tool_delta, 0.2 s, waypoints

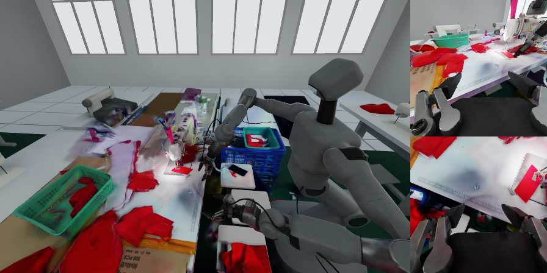R -34 719 724, -41 90 -12, -28 0 96, 84. L 4 705 519, -81 32 49, 52 0 86, 100. Camera 815, -1 53 85, 100 1 0

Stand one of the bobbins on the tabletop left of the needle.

done
